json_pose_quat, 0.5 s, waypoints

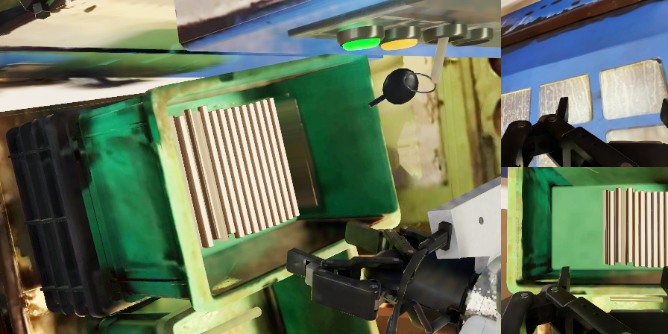R 452 -468 285, 27 24 -93, 51 -86 -7, 88. L 352 264 409, 49 -2 -87, 0 100 -3, 88. Camera 292 91 817, 28 -63 -73, 16 -71 68
{"right": {"position": [0.452, -0.468, 0.285], "rotation": [0.083, -0.949, -0.254, -0.165], "gripper": 0.088}, "left": {"position": [0.352, 0.264, 0.409], "rotation": [0.255, -0.005, 0.967, -0.014], "gripper": 0.088}}

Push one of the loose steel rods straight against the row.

{"right": {"position": [0.454, -0.470, 0.283]}}
